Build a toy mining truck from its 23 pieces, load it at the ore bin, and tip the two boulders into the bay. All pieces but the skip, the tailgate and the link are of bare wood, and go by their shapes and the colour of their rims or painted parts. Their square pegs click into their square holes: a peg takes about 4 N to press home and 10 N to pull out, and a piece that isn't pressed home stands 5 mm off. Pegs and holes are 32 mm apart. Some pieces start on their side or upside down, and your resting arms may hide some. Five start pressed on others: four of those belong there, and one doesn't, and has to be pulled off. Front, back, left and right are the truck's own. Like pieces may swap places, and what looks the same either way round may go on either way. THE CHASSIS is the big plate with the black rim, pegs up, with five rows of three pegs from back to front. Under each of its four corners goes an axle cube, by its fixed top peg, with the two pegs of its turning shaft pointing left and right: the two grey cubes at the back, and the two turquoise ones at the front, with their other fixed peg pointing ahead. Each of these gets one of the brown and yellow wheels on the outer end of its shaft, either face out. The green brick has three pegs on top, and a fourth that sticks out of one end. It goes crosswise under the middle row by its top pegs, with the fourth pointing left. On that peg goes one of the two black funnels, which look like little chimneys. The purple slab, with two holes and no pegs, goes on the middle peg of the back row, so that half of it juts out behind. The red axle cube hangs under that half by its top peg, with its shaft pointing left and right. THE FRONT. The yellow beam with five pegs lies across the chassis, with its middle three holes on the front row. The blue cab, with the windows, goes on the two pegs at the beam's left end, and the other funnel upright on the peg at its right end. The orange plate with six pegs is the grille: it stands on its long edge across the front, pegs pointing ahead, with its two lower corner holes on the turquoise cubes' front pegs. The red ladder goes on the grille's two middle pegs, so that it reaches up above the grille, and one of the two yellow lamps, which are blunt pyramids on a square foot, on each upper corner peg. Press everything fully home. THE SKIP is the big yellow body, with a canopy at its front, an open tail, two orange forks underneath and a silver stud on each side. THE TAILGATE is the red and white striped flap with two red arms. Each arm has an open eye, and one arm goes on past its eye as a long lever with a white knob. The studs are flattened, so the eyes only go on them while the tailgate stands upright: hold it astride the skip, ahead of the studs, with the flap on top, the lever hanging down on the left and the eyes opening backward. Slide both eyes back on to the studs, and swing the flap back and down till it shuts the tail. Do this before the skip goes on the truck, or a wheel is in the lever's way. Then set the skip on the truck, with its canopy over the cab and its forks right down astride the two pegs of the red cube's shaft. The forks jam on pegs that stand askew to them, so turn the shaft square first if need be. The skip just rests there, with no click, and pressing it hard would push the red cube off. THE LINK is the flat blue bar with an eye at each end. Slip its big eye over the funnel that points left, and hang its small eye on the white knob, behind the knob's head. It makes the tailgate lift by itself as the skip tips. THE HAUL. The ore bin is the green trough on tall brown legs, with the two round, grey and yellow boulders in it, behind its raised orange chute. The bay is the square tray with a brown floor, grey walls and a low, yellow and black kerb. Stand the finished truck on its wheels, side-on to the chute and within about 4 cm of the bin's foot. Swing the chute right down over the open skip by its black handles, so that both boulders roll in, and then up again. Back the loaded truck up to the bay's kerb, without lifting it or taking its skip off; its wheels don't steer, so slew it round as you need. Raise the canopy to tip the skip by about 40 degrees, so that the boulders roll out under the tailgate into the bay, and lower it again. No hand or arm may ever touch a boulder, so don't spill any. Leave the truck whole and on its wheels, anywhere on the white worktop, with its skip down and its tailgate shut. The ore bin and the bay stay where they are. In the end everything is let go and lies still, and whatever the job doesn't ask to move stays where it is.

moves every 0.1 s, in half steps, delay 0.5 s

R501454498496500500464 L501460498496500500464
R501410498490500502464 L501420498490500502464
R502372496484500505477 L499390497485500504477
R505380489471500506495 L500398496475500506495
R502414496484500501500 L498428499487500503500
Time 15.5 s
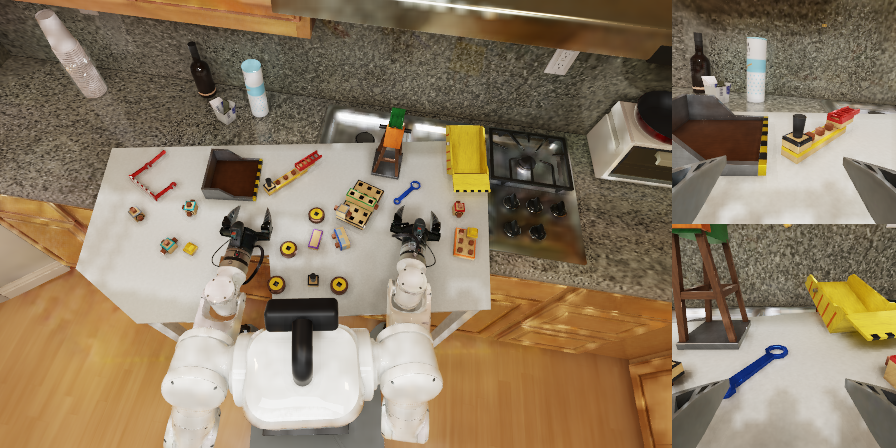C561 R567756406521521596598499479087e547760262 L440750402514512598599493487086e420758254

R500426487468500502500e708388620 L499428497487500505500
R499400479454498504500e758282647 L500438491469500505500e314398651
R503374466443498503500e784154633 L496412485456500512500e304346704
R517362448428502502500e756074610 L493402474445500517500e280256715
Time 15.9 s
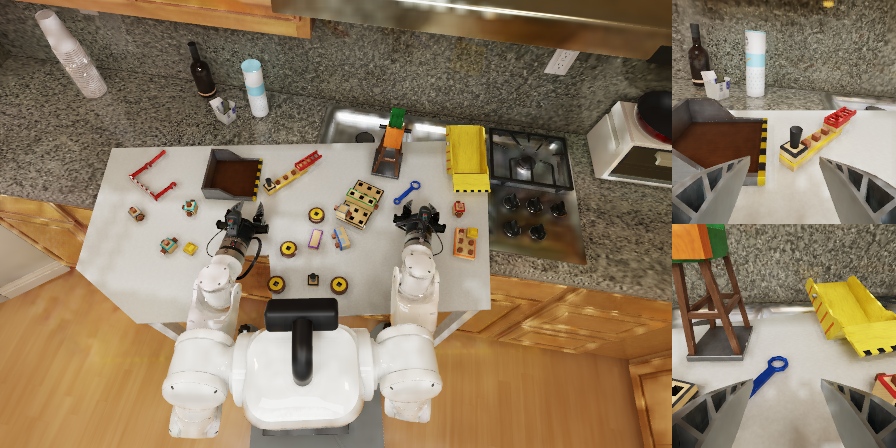C561 R567741406520532593598501479052e553761273 L441740401514526595599492488051e419760263

R541356422411510501500e701044572 L481396462433498523500e275166699
R586394406415524496500e645088527 L459430456436494526500e309186647
R653432393421544497500e607156468 L425464452441484529500e348222588
R705458391433558500500e581230422 L402486454451476527500e386270537
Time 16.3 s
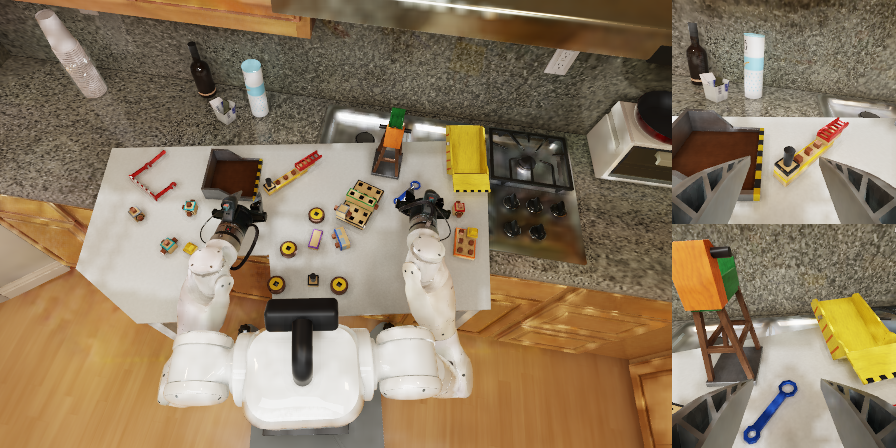C561 R563727408514535592598505483052e577749288 L442728402516531594598488487051e407756281

R713472398447562507500e558306399 L405494462465476521500e423332502
R680478415463554513500e538378405 L435490482483482512500e461404485
R620442428463538515500e511366432 L483464489481494506500
R549448464477518511500e497404470 L501470494486500502500
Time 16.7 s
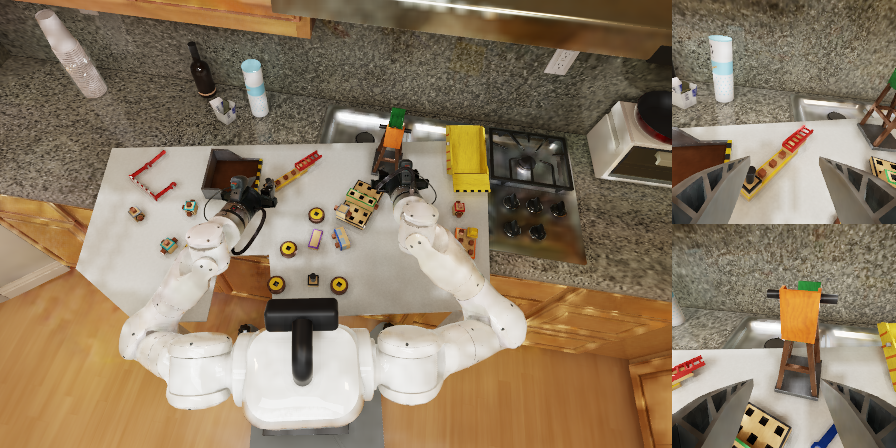C561 R541711413495546588600500506052e597718307 L453714403526541588597487478051e388736302

R519460480486508506500e494428486 L490456502495498502500
R527468486492508503500e495450482 L496476494487500503500e495434502
R519482494e498474486 L493468496490498502500e496430500
R505496498 L494476499493498501500
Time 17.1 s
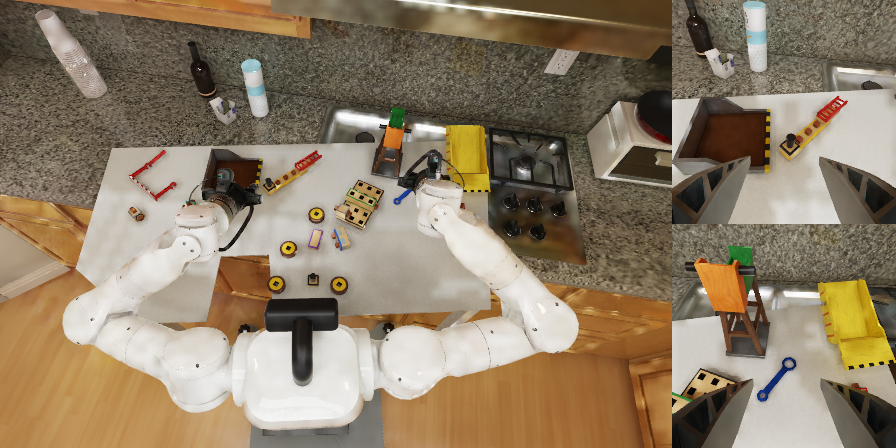C561 R563707402513567573599497484052e605689301 L441713397512561578599494490051e375708306

L496482498495498502500
L498484499495498502500e503460499
L498484499493500501500
L496484498493500501500
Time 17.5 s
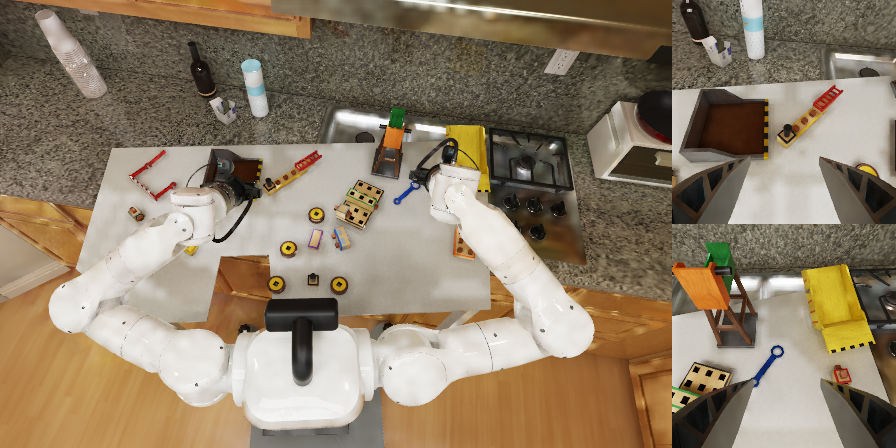C561 R567701398515573567598499479052e605679298 L441707395511568573599495489051e375695309

L496484498
Re499488493 L498492499
Re499488493 Le500488496
Le501490498
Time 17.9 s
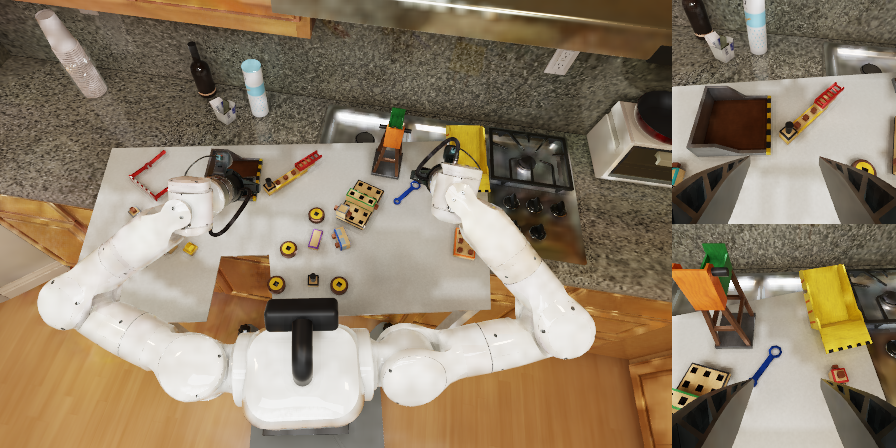C561 R567701398515573567598499479052e605678297 L441703394510571569599495490051e375687309

hold
hold
hold
hold
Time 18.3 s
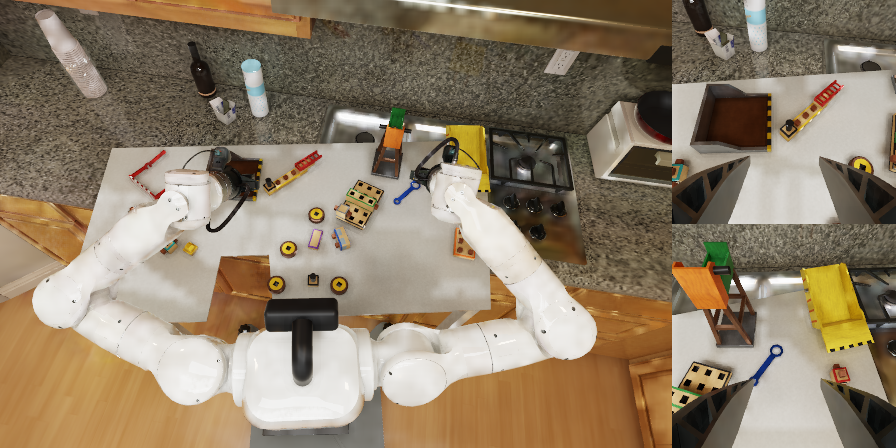C561 R567701398515573567598499479052e605677297 L441701394510573568599495490051e375683309

hold
hold
R490500497496484496536 L496500494496514507536
R479500492492470489536 L495500488491528513536
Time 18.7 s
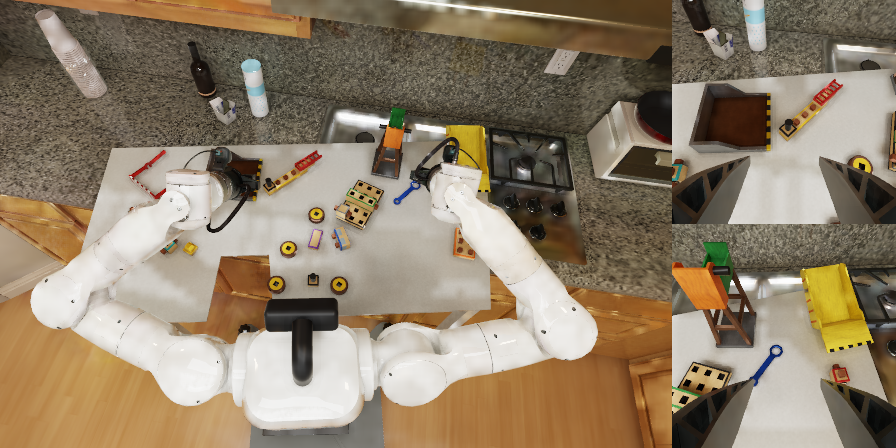C561 R567701398515573567598499479052e605676297 L441701394510573568599495490051e375683308

R476498490492464489523 L493498488490532515523
R476498490492464489505 L490498488493532514505e494476477
R477498489492466489500 L496500485497520516500e495444460
R486498493495480493500 L494502490500508509500
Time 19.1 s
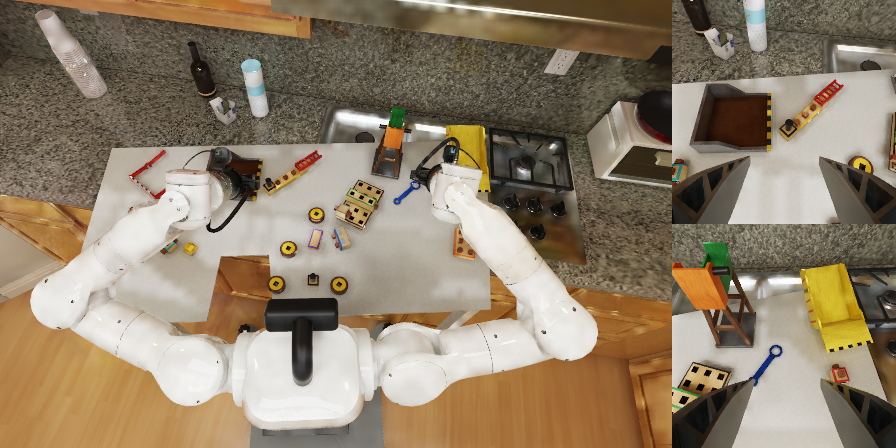C561 R567701398514573567598498481058e605676297 L441701394511573567599496488057e375682308

R496498498497492496500e490442462 L493500496496514504500
R495498497496482494500e447348405 L490502493489528508500e570296358
R492496489492468489500e424330396 L482498487488538516500e594286359
R502498479489462486500e408338401 L449500477484542523500e599310366
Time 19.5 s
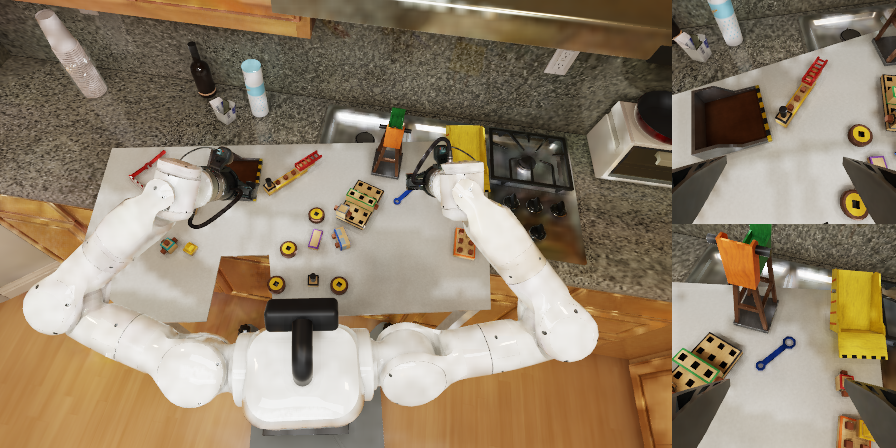C561 R562702396504577564599490506086e605675296 L440701391516578560595505468086e374679304

R510500471486458482500e414372422 L420498467482544527500e586352384
R506500465483454480500e426404446 L407496458480546532500e572390408
R500502464481450480500e445434471 L405498449476550535500e563414431
R493504465482450478500e461456494 L410502442475552537500e561426450
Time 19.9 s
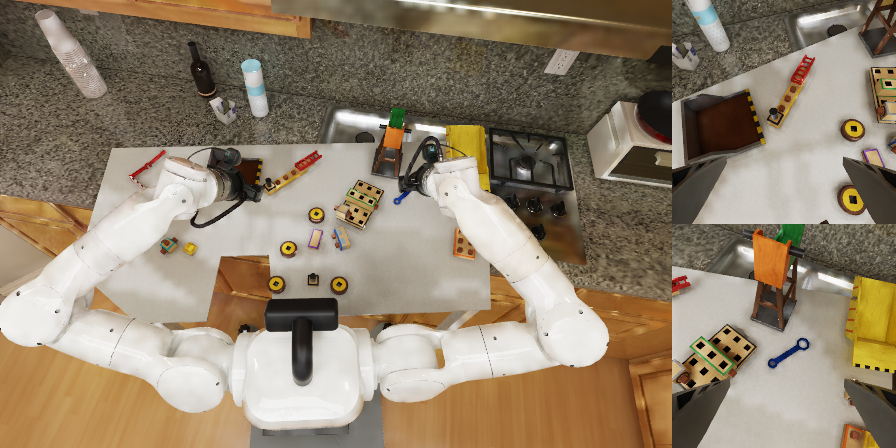C561 R555702396498578563597487519086e601664291 L446702391520579558591508458086e376665297

R486504469482452478500e466464506 L418506440475552537500e563432467
R481504475485456481500 L428508442475552537500e563438480
R480504486487462487500 L439506448476548535500e558448495
R478502491490464488500e454462513 L455504460480544531500e547464508
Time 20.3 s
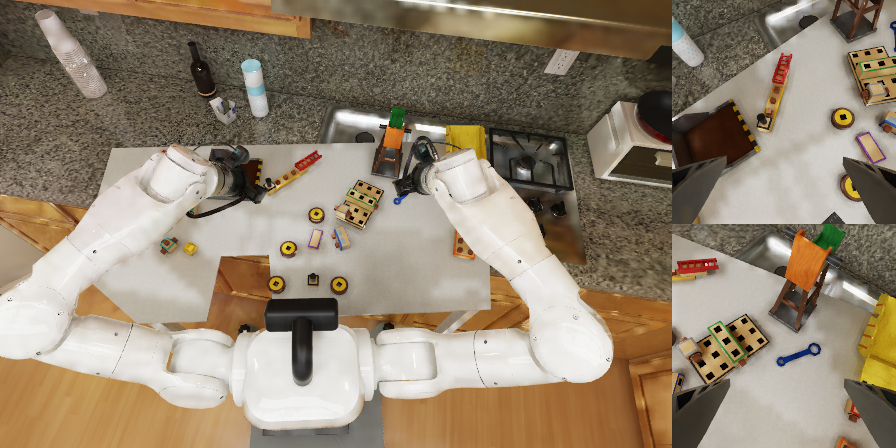C561 R552701395491581558590481540086e592647283 L447701392526581553579513441086e384648289

R478500491491464487500e451462514 L478498480488534519500
R481502488491466487500 L491502487490532515500
R480504490490466488500 L491502487492532516500
R478502491490464488500 L493502488492532516500
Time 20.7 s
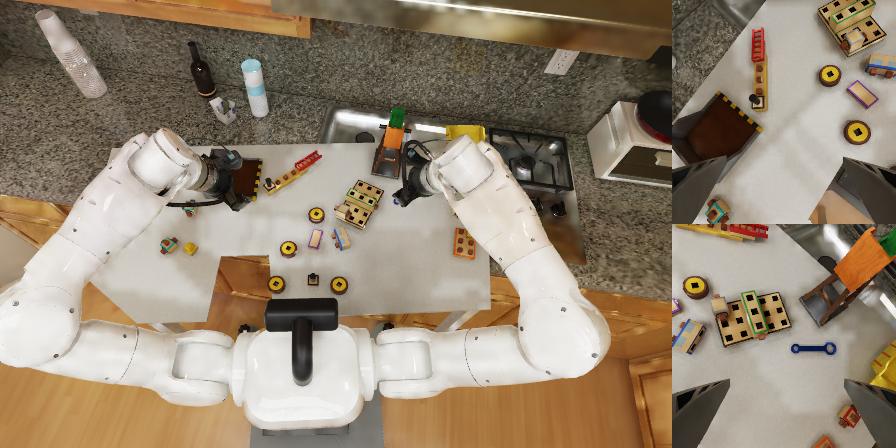C561 R550701390486587547572476566086e586640283 L440702386525588540560518422086e392640284

R478502491491464487500 L494500486490534515500
R476500490491464487500 L494500486490534515500
R485500495495480493500 L496500494496518509500
R488502496496482494500
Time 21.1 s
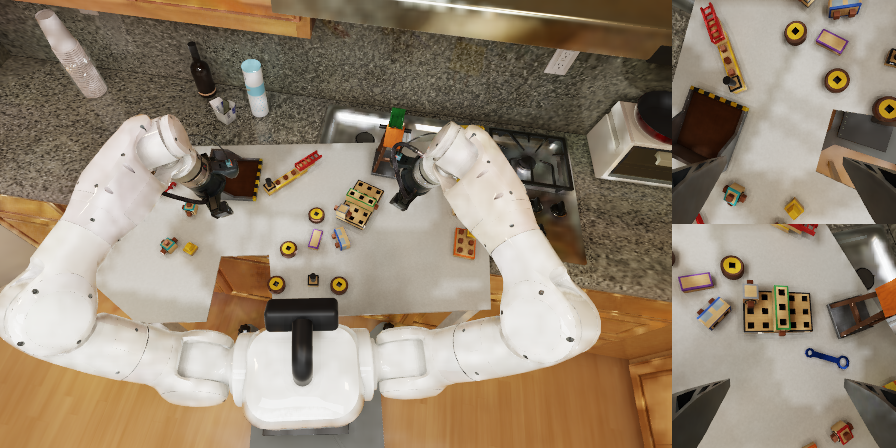C561 R544701388482592535546476585086e577634287 L434702380517596523528517406086e399634287

R487502494495478493500 Le518490495
R486502493493478492500 Le521488495
R487500496495480493500
R487502496495480493500
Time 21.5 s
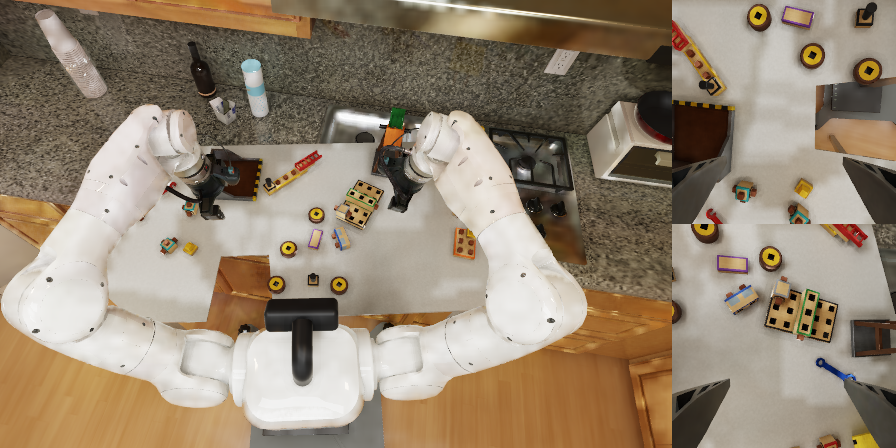C561 R539702385483595525522479595086e572631292 L432702377511598514504514401086e403633290

R487502496495480493500
R488502496496484494500
R494500499497492496500 Le518490495
Le516490495
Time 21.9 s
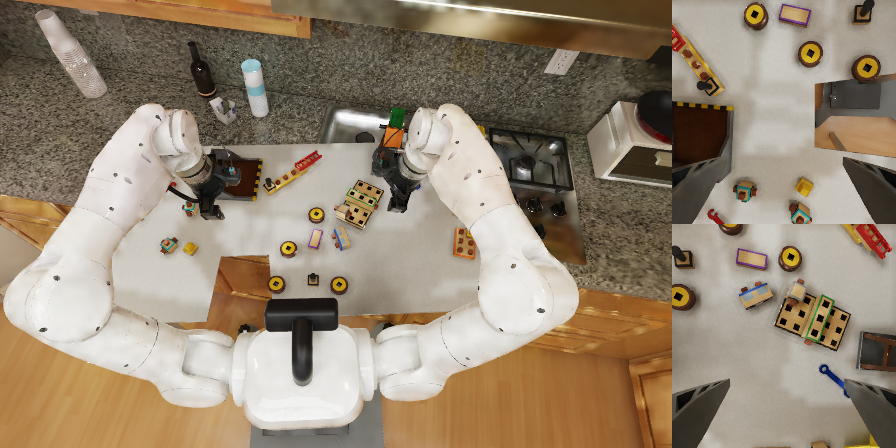C561 R537702384484597520509481598086e570631295 L432702377511599514503513401086e405632290

hold
hold
hold
hold
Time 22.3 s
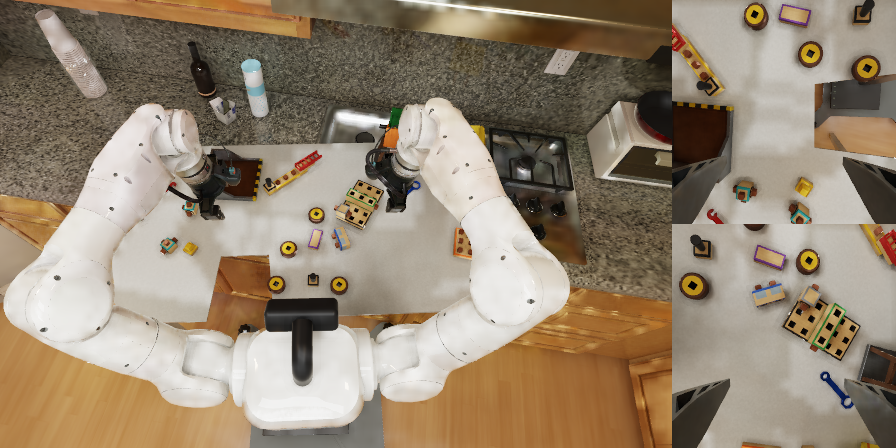C561 R535702383487598514494485599086e567630298 L432702377511599513503513401086e405631290

hold
hold
R524486487505488494485 L478484487504512506484
R547470476509478487485 L455470473506522514484
R539472479507484490491 L463472475505516512490
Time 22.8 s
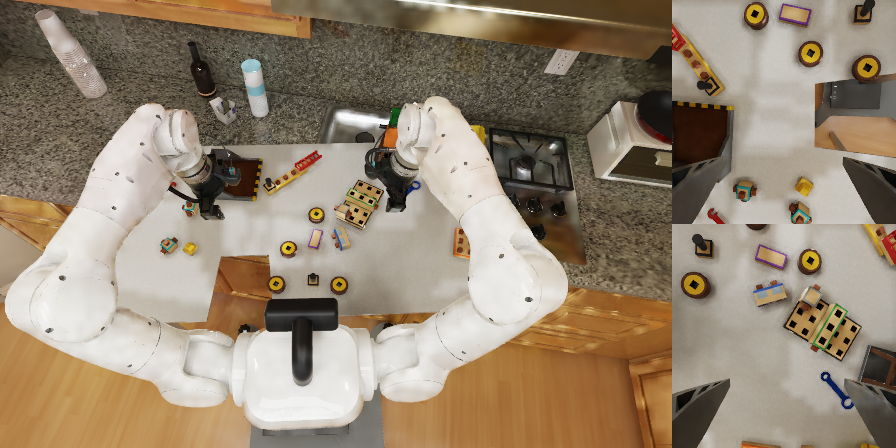C561 R535702383487598514494485599086e567630299 L432702377511599514503513401086e407631290

R539474479507482490500 L464474473505518512500
R551470474509476487500 L451470469506524514500
R539472479507484490500e500494455 L463474475506518510500e509494455
R540476477507484490500e494494453 L463474475506518510500e514492453
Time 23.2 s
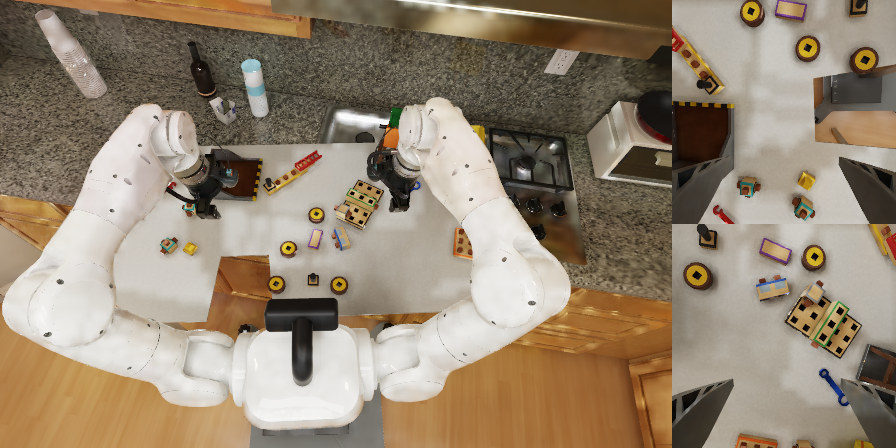C561 R538700382490598515487483598077e568630297 L429700375508599515497515401076e406630288

R551470474509478487500 L451470469507522517500
R541472480508482488500 L459474475507516512500
R537476480507484490500 L465476476506516510500
R540476477507482490500e497500452 L460476473505520512500e511500459
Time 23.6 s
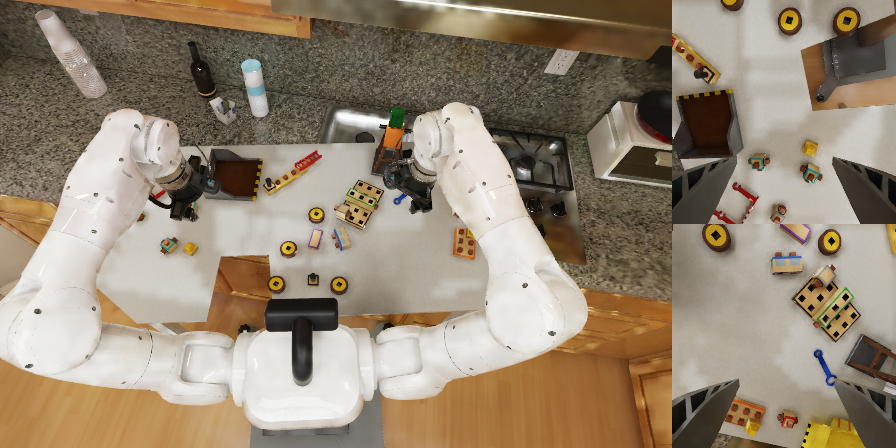C561 R547694378496598520471480594072e572631288 L421694370501598519481519404071e404631279

R539474479509482491500e489498450 L463474475505518512500e523494458
R522484486505490494500 L477486484503508508500
R536480482507486490500 L466480479504514511500
R554468473510476485500e503512448 L449466468507526517500e504512451
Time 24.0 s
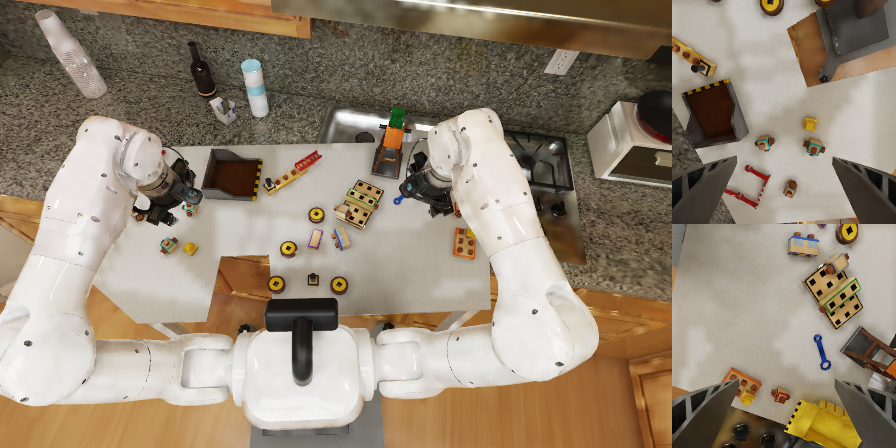C561 R555688373501597525457478588072e572630280 L412689365495597524467521408071e405631271

R537474480506484492500e497506461 L464474478506516510500e510506462
R510492494 L487492491
hold
hold
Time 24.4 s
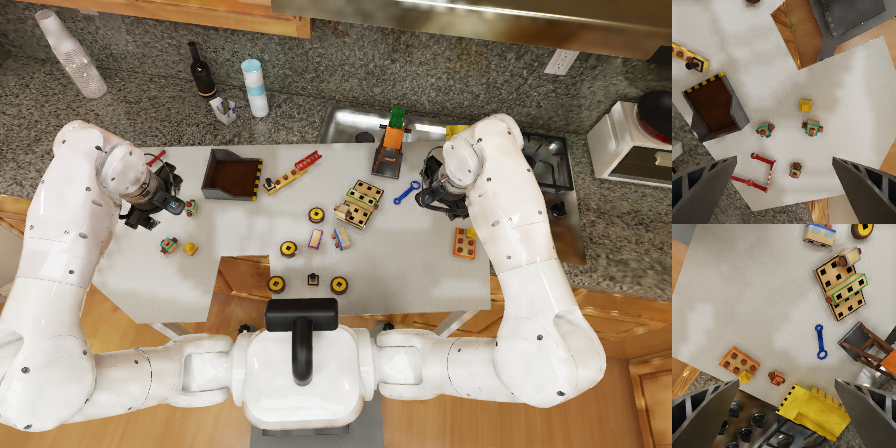C561 R562684370504595530446477581072e572631273 L406684361491596528455521413071e406631264

hold
L490498529505502507467
L482494558510504512467
L482492569512506512479
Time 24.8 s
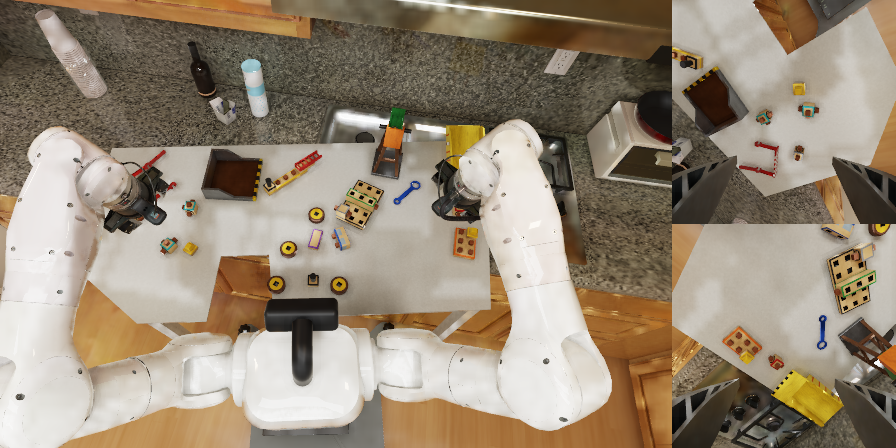C561 R568680367507594533437478575072e572632267 L400680357488594532446521418071e407632258

L490492544507504508500e531480518
L491492545507504508500e536480518
L483490561512506512500
L483494570511508514500
L494494544507506508500
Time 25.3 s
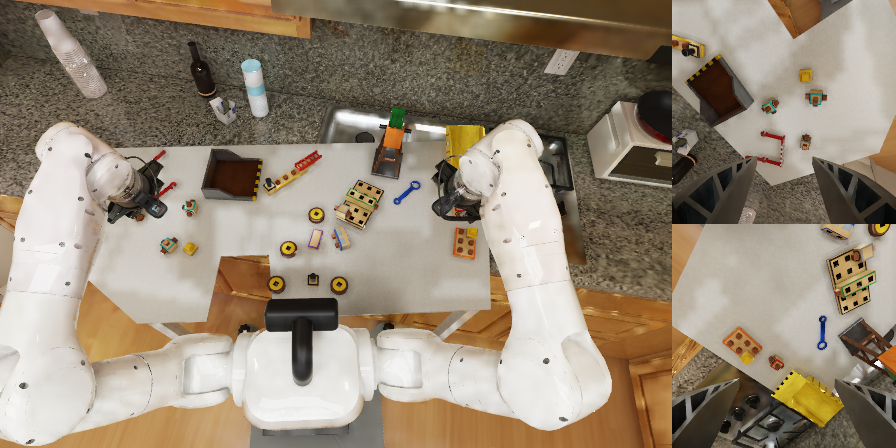C561 R568680367507594533438478575072e572632267 L398680365484592536443521420040e408631261

L497494547507506508500
L495488564512510512500
L497492574512512512500
L499494547507508508500
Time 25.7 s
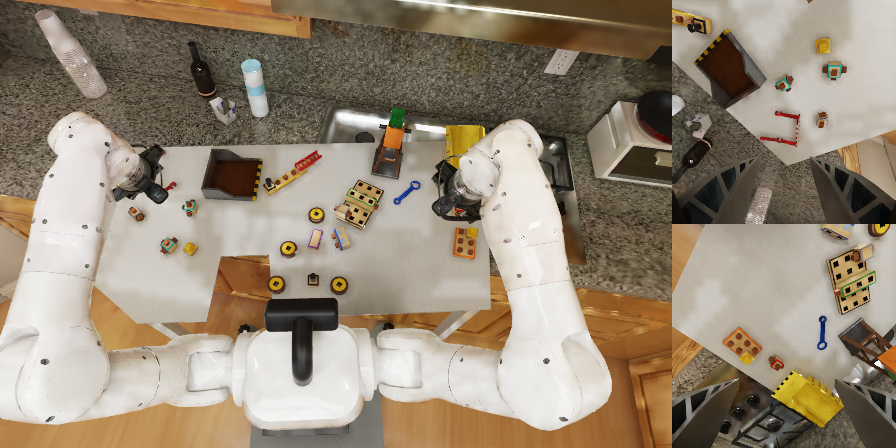C561 R568680367507594533438478575072e573632267 L395678376478587544438522425038e412628266

L504496546505508507500
L505492563510512512500
L506494574512516512500e484506541
L506496547505510507500e485506526
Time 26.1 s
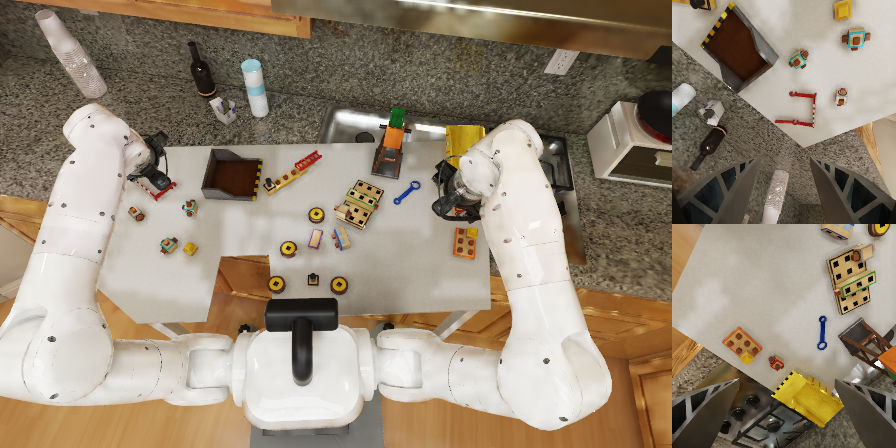C561 R568680367507594533438478575072e573632267 L394676388474582551432522430038e412628272

L512500548506512505500
L516496563508516511500
L518502571508518511500
L514500545505512507500
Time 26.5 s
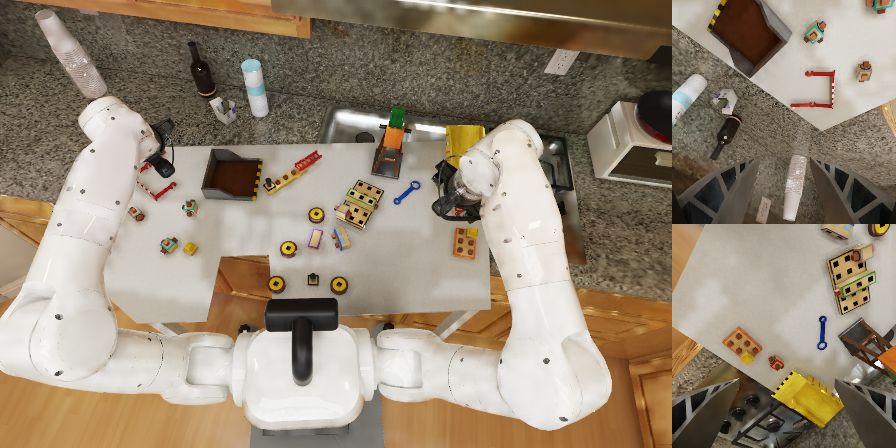C561 R568680367507594533438478575072e573632267 L394675399472577558425520437038e411627278

L517502542505514507500
L524502559506518510500
L530510566506520510500
L533512563506522510500e489514541
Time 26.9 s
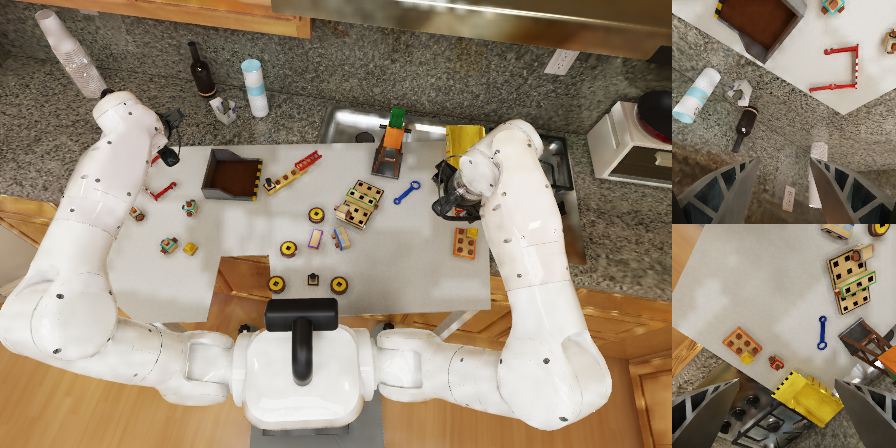C561 R568680367507594533438478575072e573632267 L396674411473572565418518446038e409628284

L539514561506524510500e489516541
L539518557505524509500
L541522553503524508500
L544526551503524508500
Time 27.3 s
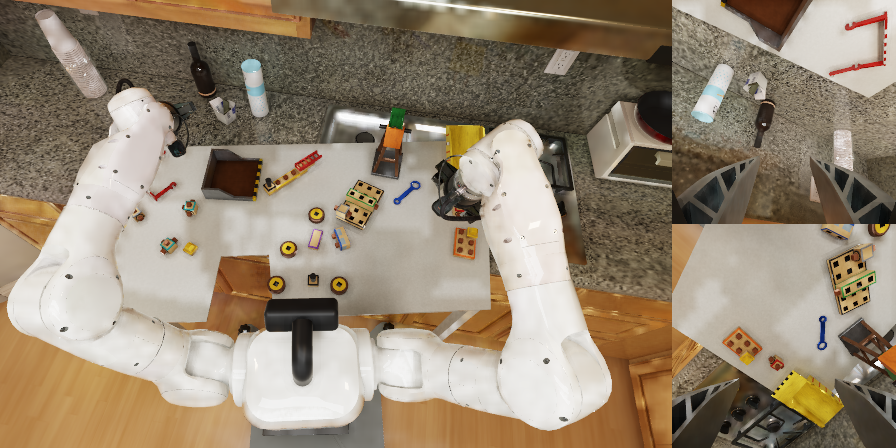C561 R568680367507594533438478575072e573632267 L400674422476567570411514457038e409630291

L542526545501522507500
L545530540501524507500
L548534539500526509500
L546536534498524508500
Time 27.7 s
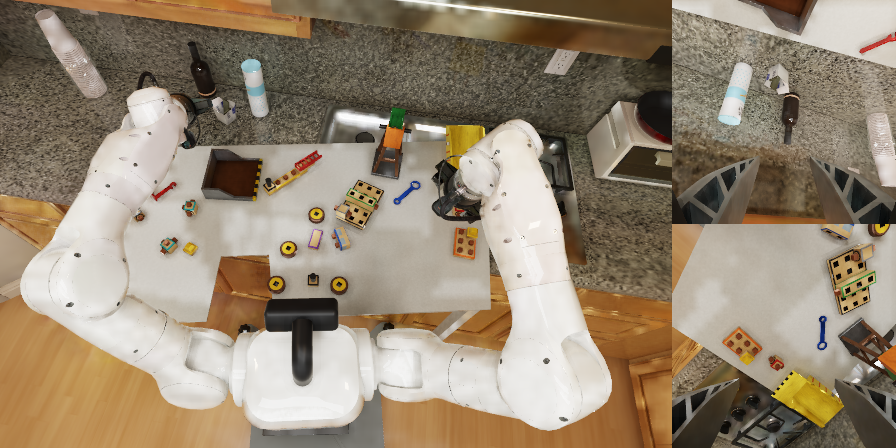C561 R568680367507594533438478575072e573632267 L408677434484562577404508473038e408632299

L546538529497524505500
L547542527497524505500e496524536
L544544524496522507500
L545548518496524504500
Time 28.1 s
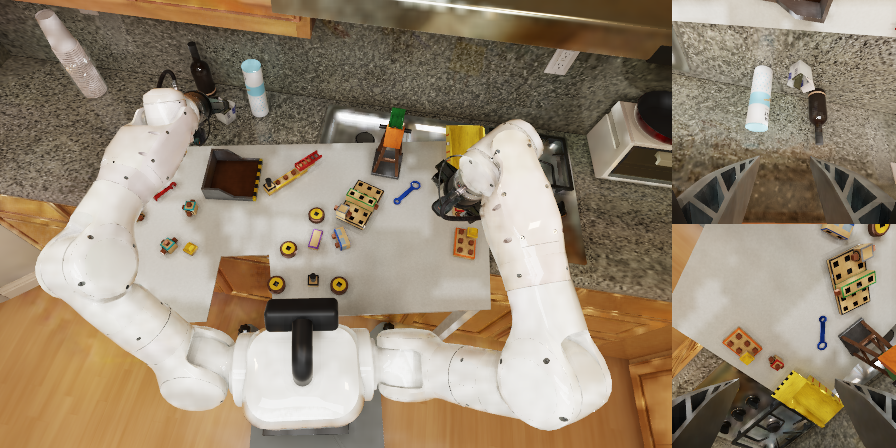C561 R568680367507594533438478575072e573632267 L417683443494561579400502491038e409635306

L545550513495526506500
L543552512495524506500
L543552508494522504500
L541556502493522505500
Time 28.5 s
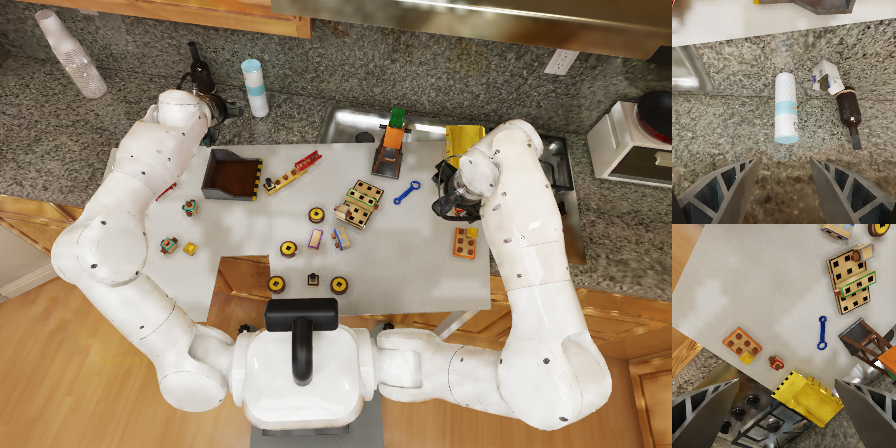C561 R568680367507594533438478575072e573632267 L426691448505562578400496509038e409639313

L540558500493522505500
L538560494491524505500
L533562492489522504500
L531562491491522505500
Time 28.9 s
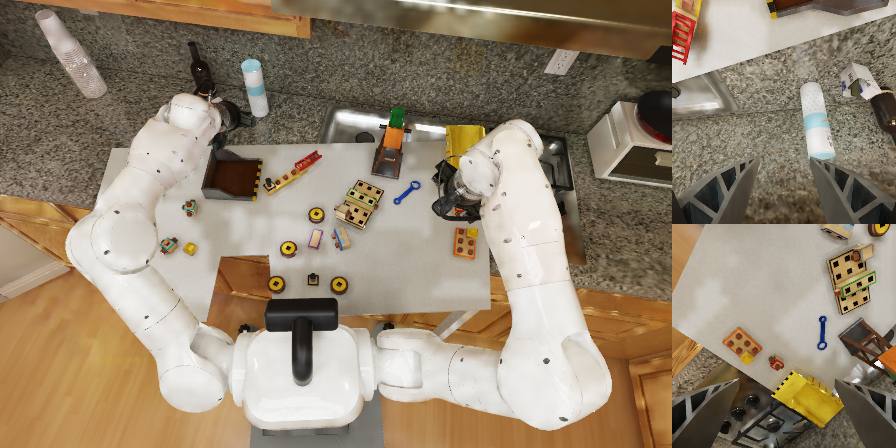C561 R568680367507594533438478575072e573632267 L435700451514565574403493525038e410642318

L529564486490522506500e500530527
L525566481488520505500e499530524
L528564478487520503500
L514540489493512501500
